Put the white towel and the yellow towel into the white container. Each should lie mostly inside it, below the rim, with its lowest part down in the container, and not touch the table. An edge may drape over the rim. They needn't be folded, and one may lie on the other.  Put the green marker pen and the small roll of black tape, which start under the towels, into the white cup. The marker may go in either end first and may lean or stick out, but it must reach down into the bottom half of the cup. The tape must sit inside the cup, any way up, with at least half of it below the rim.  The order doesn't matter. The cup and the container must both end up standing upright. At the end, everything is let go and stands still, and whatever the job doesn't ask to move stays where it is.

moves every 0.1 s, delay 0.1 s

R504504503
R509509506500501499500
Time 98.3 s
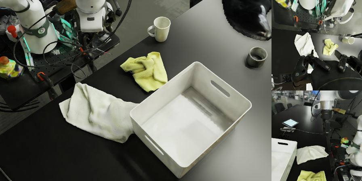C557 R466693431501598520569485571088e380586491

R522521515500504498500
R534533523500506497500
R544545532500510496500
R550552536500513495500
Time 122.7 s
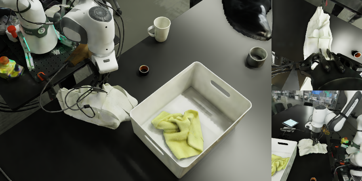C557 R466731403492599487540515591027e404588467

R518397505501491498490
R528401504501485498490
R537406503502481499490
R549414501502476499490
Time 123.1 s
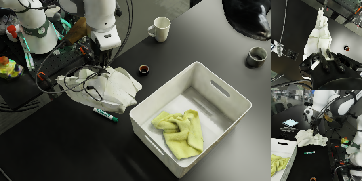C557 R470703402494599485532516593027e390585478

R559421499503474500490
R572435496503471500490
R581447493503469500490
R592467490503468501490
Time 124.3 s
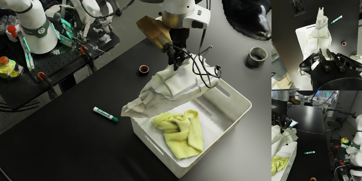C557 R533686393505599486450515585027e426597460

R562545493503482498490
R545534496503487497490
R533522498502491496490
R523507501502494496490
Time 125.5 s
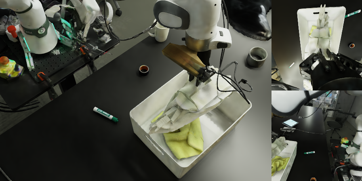C557 R551701390508599489434514574027e441611452

hold
hold
hold
hold
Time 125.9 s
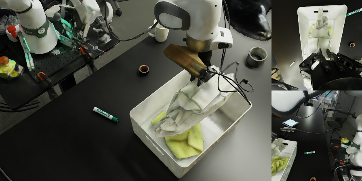C557 R551702390509599490434514574027e441612452

hold
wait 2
R498507500
R498515500
R498533499
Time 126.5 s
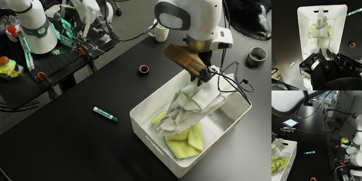C557 R551702390509599490434513574027e441612451

R498549499
R498561498
R497566498
R497563498
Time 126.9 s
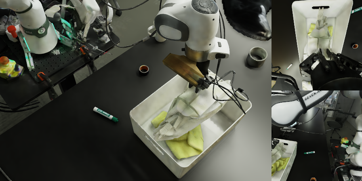C557 R551718390508599491434512574027e444616449

R497559498
R497550499
R496545498
R494538498
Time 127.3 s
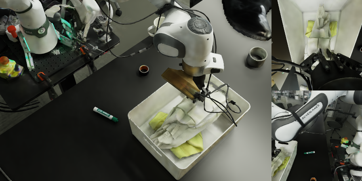C557 R552733391509599492434513574027e448622447

R493536497
R492531497498500501540
R491528496498501501540
R491522495498501501540
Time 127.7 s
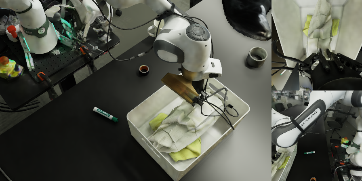C557 R552739391510599492434512574035e449625446

R492515495497501501533
R493507496497500501524
R495504497497500500515
R495502497497500500506
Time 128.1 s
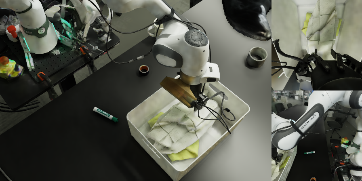C557 R552742391509599492434512574069e450627446

R495502497
R494502498
R495501499
R496500501
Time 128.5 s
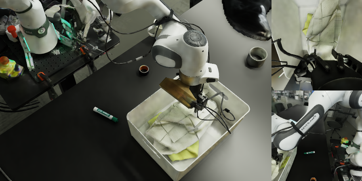C557 R551743390510599490434514574069e450627445

R498498501
R498497501
R499496501
R499496501
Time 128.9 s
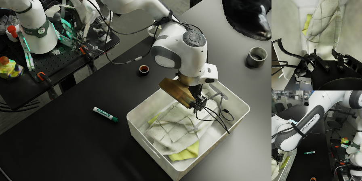C557 R551744390509599490434514574069e450626446

R499497501
R499499501
hold
hold
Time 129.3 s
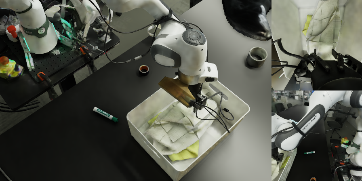C557 R550743390509599490434514574069e449626446

hold
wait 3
R501493500
R501486500
R501470500
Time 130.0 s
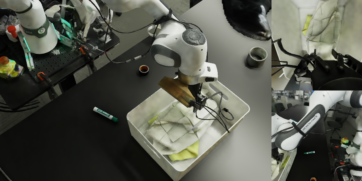C557 R550742390509599489434514574069e449625446

R500456501
R489448516
R478445531502499503500
R464456552504499504500
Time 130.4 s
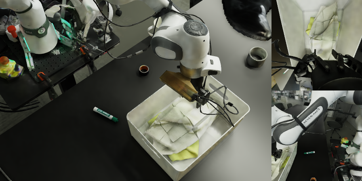C557 R551729390511599488434516574069e445618449

R454466567504498505500
R446479575505498505500
R442488578505498505500
R442497577504498504490
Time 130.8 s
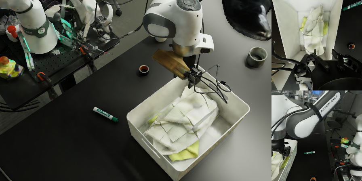C557 R542722407507599491432512573069e438607456

R444504575504498503490
R448513573504498502482
R450520570504497501490
R455531565504498501482
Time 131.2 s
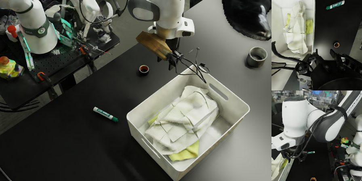C557 R524725431502600495430505571048e428597464

R460539560504498500490
R469549550504499500482
R476556541503499500491
R487555527503499500493
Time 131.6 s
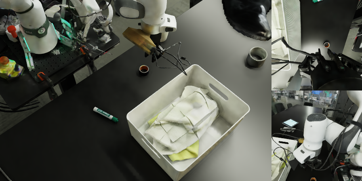C557 R511739447500600498428501570028e427596467

R497554516
R506543506
R510533501
R512520498
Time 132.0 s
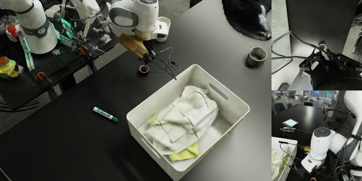C557 R507751452499600500428499569028e432599466

R514510497
R515505497
R516502497
R514503498
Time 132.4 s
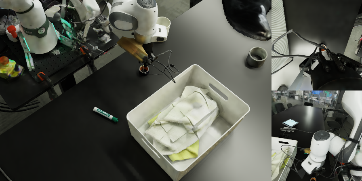C557 R508754452500600500428500569028e435601465

R509504499
R504504499
R501502500
R499500500
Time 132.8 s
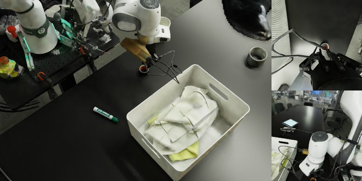C557 R511755451500600500428500569028e436602464

R498499500
R498498500
R498498500
R498498500
R498498500
R498498500
R498498500
R498498500
R498498500
R498498500
R498498500
R498498500
R498498500
R498498500
R498499500
hold
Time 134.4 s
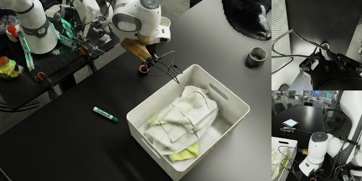C557 R511755451500600500428500569028e436603464

hold
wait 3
R501505498
R503510497
R503518496
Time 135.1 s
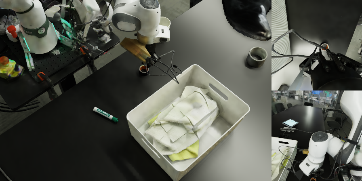C557 R510755451500600500428500569028e436603464

R504525497
R505528498
R507529499
R510525500
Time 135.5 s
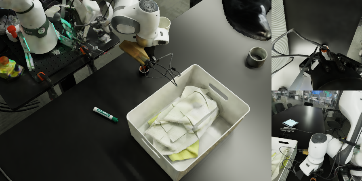C557 R509758450499600500428499569028e438604464

R511520500
R512515500
R512512500
R512510500
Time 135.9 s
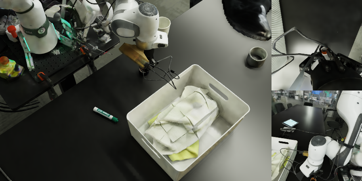C557 R509762450499600500428499569028e440606463

R511509500
R509509500
R506507500
R503507500
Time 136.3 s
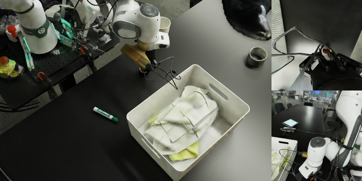C557 R511764450500600500428500569028e442608462

R501506499
R500508500
R499511500
R499510500
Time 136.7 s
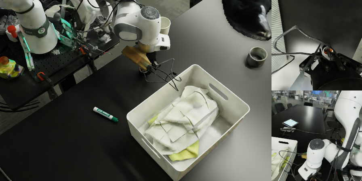C557 R512766450500600500428500569028e444610462

R499509500
R500504500
hold
hold
